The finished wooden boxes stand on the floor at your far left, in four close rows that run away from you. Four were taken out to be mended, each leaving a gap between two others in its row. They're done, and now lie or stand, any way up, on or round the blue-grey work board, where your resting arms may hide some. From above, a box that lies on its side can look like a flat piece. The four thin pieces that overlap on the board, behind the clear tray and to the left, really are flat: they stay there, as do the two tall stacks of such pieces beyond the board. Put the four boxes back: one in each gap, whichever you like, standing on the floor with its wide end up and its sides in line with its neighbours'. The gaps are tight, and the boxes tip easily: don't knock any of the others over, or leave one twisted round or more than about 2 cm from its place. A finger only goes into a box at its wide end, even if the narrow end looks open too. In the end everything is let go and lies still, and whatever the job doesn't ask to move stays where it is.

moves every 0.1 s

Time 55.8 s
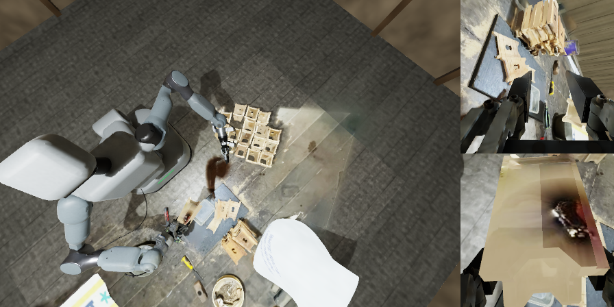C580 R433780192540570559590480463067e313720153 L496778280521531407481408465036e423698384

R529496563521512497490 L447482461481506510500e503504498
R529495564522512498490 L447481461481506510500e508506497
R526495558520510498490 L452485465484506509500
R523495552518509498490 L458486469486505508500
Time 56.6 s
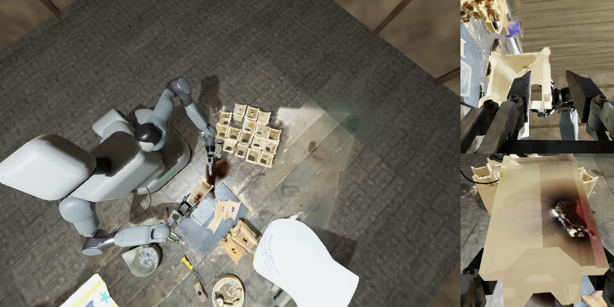C580 R447780226556544570579497438067e316738164 L470768260509500400495400499036e424706382

R502495499 L498500500
R501495499
R501495499
R501495500
R501495500
R501495500
R501495500
R501495500
R501496500
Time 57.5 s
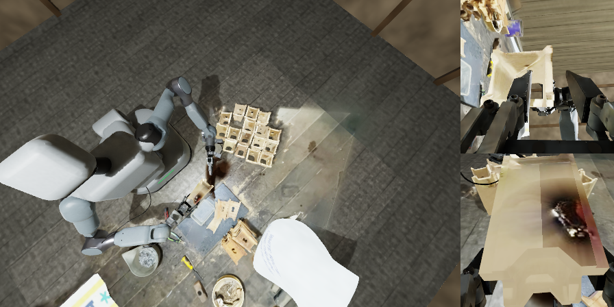C580 R448779225557543570579497438067e316738164 L470768260508501400495400499036e425705382

R501497500
hold
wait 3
L501500492
L502500483
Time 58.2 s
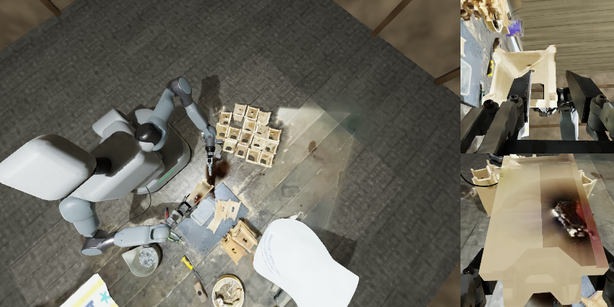C580 R448778225557543570579497438067e316738164 L470769258508501400496400499036e425706382

L501499471
L500499465499501499500
L492498468
L487498474
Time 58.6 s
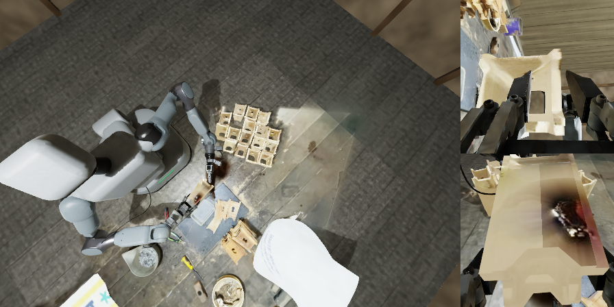C580 R448778225557543570579497438067e316738164 L468769246507501400495400499036e427713379

L485499480
L488498483
L494499490500500500465
L498499496500500500464
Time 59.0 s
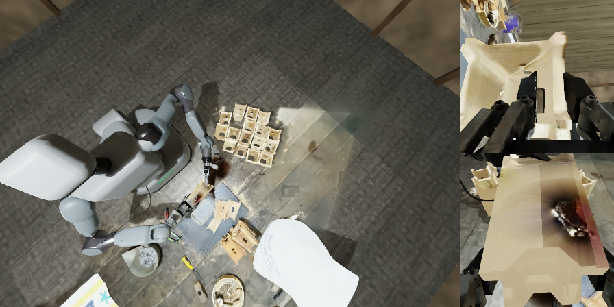C580 R448778225557543570579497438067e316738164 L464768240507500400495400500016e426716378

L501500499500499499477
L501502500500499499494
L501502500500500499494
L501501500500500500494
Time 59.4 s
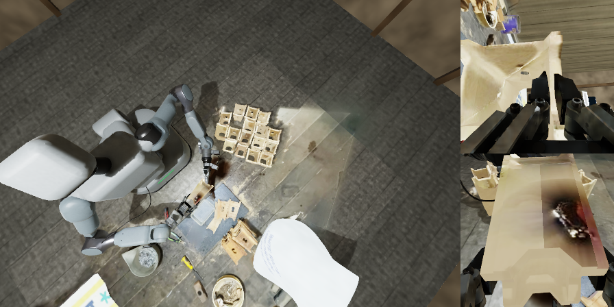C580 R448778225557543570579497438067e316738164 L464768240507500400495400500007e426716378

hold
hold
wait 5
R500500500500500500536
R499500499500500500536
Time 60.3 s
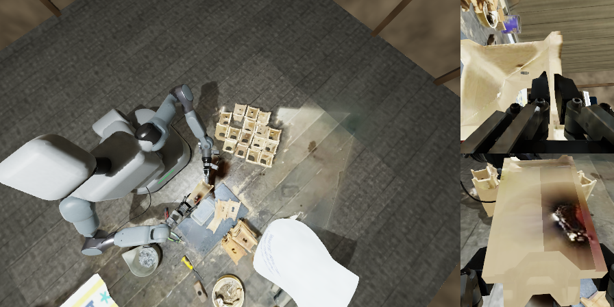C580 R448778225557542570579497438080e315737164 L464769240507500400495400499007e426716378

R494497493500499500530
R489496488499500501512 L500497499
R479490473 L500498499
R469483465 L500498500
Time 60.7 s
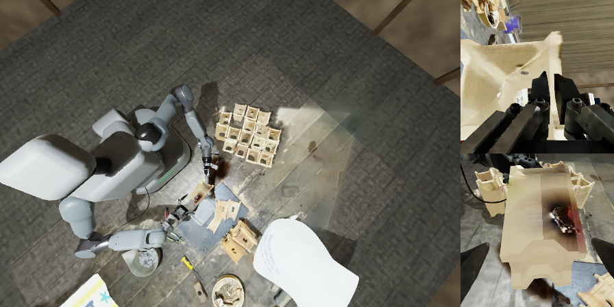C580 R442773219557542571579497439101e309733162 L464769240507500400495400499007e426715378

R468490457499508503500 L503498507502499499494
R469499456500516505500 L506499513504499498494
R470511464500521507500 L513498528509498495494
R474517469500523507500 L518498541513496493494
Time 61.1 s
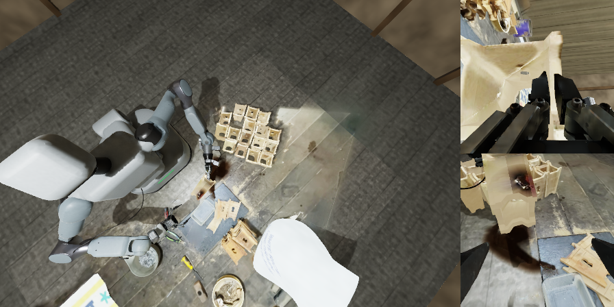C580 R432772201571546554561501420101e292721163 L468770249510510401491401489007e424706382

R480514483500516506500 L522498552516495492494
R486511490500510505500 L523497557518495491494
R493505495500504502500e491498506 L525497560520495490494e462457511
R495505499e496502504 L526497560520495491494e461463507
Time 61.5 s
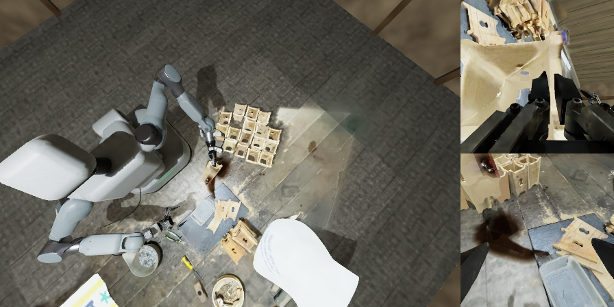C580 R428774197575548545550503414101e284716165 L478770273520535408481410462007e413687387

R497504499 L528497560519495490494
R497505499 L527499560519495490494
R497505499 L526501561519495491494
R497505499 L526502560519495491494
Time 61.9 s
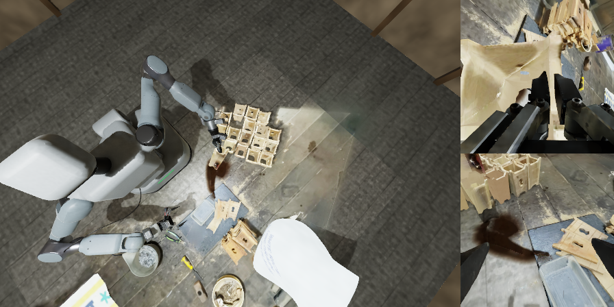C580 R428774197575548545550503414101e284717165 L488771298532555423473427437007e402676387

R497505499 L528504561519495490494e473495497
R498504499 L528505562519495490494e474502497
R499503499 L530505561518494490494
R499502500 L529506561518494490494
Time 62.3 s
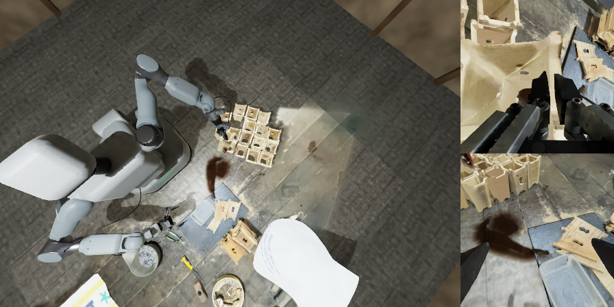C580 R427774197575549545550503414101e284716165 L498773320544568441470449419007e394674386

R499502500 L528508562519494491494
R499502500 L528509562519494491494e489512499
R499502500 L528510562519495490494e489519499
L529509561518494490494
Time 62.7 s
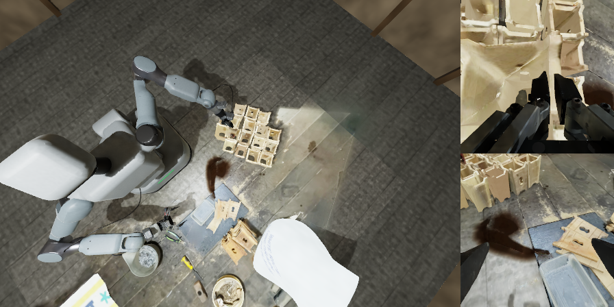C580 R427775197575549545550503414101e284716165 L510778349559575469472482406007e391677386

L525509554516494491494
L521509548515495493494
L515506533510497495494e500514500
L511503521506498496494e497515499
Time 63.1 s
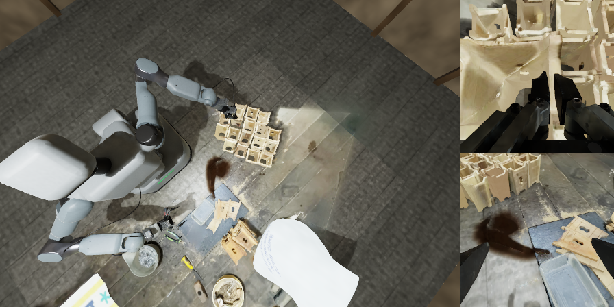C580 R427775197575549545550503414101e284716165 L517782366566573486477502403007e391681386

L505501510502499498494
L502500504
L501499502
L501498502
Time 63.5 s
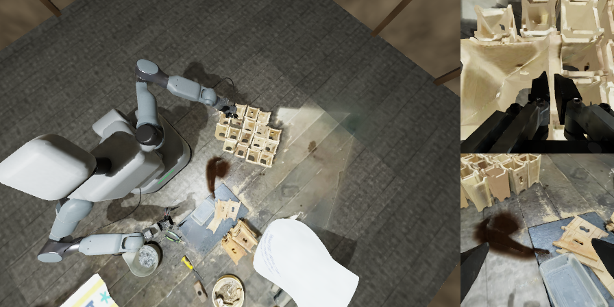C580 R427775197575549545550503414101e284716165 L517782368567573487478503403007e391683386

L501498501
L502499501
L502499501
L501498502
L501498502
L502499501
L502499501
L501498501
L501498501
L502499501
L502499501
L501498501
L501498501
L502499501
L502499501
L501498501
L501498501
L502499501
L502499501
L501498501
L501498501
L501506501
L501513501
L501528502
L501538502
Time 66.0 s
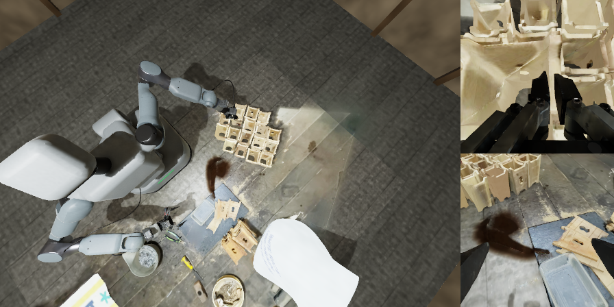C580 R427775197575549545550503414101e284716165 L517790368567573487477503403007e393686386

L500547502
L501549502
L501547502
L501546502e510533494
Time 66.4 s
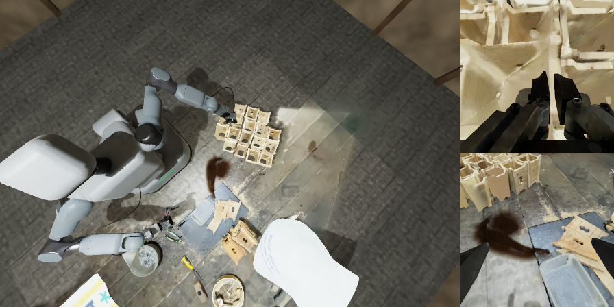C580 R427775197575549545550503414101e284716165 L517810368567573487477503403007e398697385

L501538503e507529494
L502530501
L501526502
L502524501
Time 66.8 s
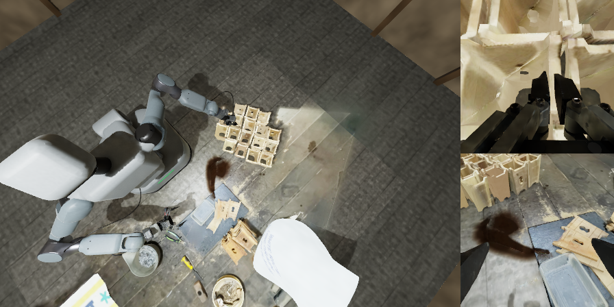C580 R427775197575549545550503414101e284716165 L517823368567573487478503403007e401706383

L502518502
L502511502
L502504501
L502500500
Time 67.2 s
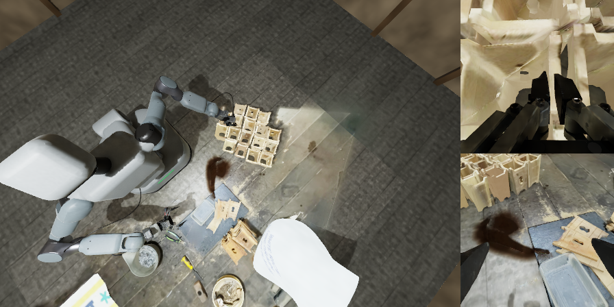C580 R427775197575549545550503414101e284716165 L517827368567573487478503403007e403709382

L502499500
L502499500
hold
L502499501
L502499501
hold
L501500500
L501502500
L500503500
L500503500
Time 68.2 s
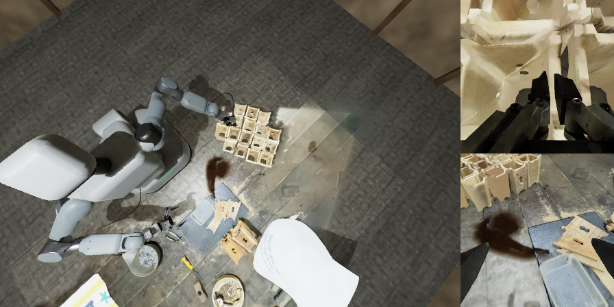C580 R427775197575549545550503414101e284716165 L517828368567573487478503403007e403710382

L500503500
L500503500
L500500500
L500500500
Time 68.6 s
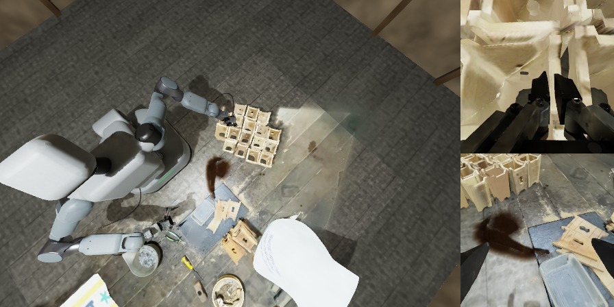C580 R427775197575549545550503414101e284716165 L518828368568572487478503403007e403710382

hold
hold
L499500500500500500514
L499500500500500500510
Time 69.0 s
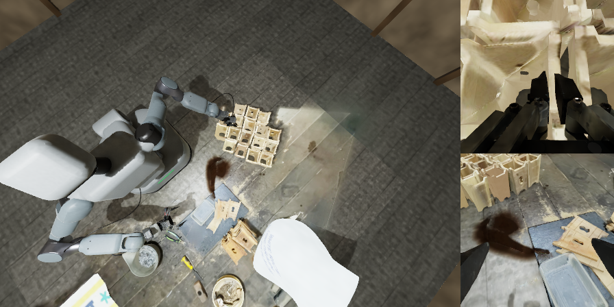C580 R427775197575549545550503414101e284716165 L518828368568572487478503403012e403710382

L499494500500500500507
L499488500
L499476501
L498466501
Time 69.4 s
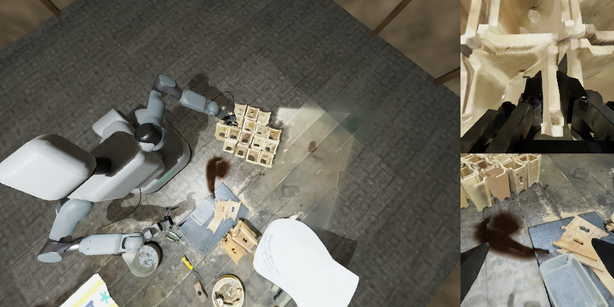C580 R427775197575549545550503414101e284716165 L518821368568572487478503403016e401705383

L492457501
L485453501
L482458503
L483462502
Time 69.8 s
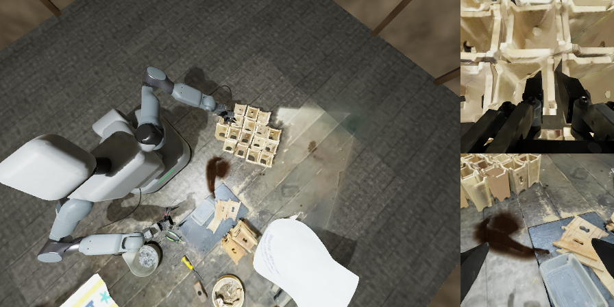C580 R427775197575549545550503414101e284716165 L513803369568572487478504403016e393694385

L486474501e479485498
L491483500e484492498
L496492499
L498498500
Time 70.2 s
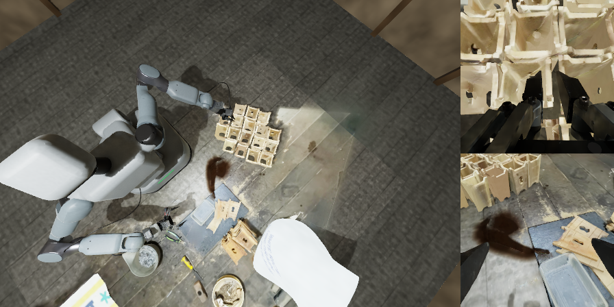C580 R427775197575549545550503414101e284716165 L511797370568572487477504403016e388690384

L498501500
L497501501
L498501501
L498501501
L498501500
L498501500
L498501501
L498501501
L498501501
L498501500
L498501500
L498501501
L498501501
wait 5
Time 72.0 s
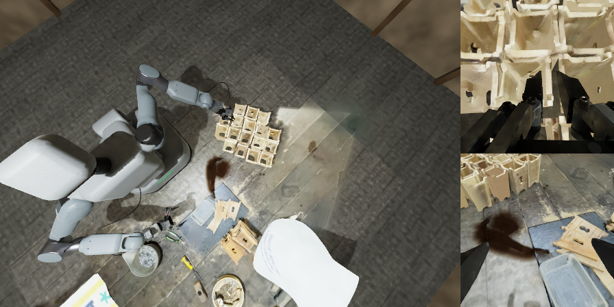C580 R427775197574549545550503414101e284716165 L510797370568572487478504403016e387690384

hold
hold
hold
hold
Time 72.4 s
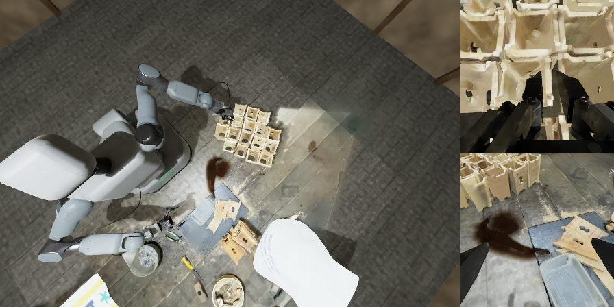C580 R427775197574549545550503414101e284716165 L510797370568572487478504403016e387690384

hold
hold
hold
hold
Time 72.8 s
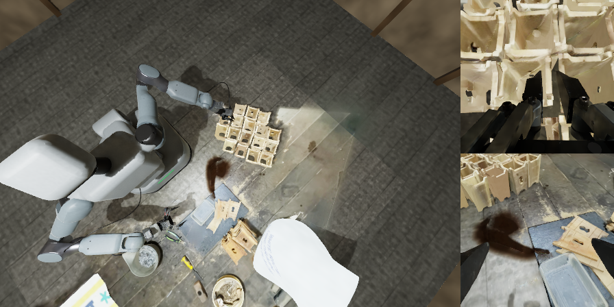C580 R427775197574549545550503414101e284716165 L510797370568572487478504403016e387690384

hold
hold
hold
hold
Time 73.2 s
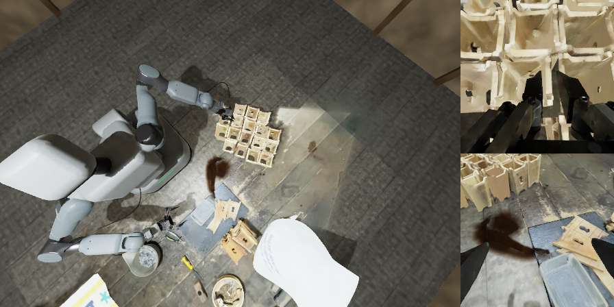C580 R427775197574549545550503414101e284716165 L510797370568572487478504403016e387690384

done
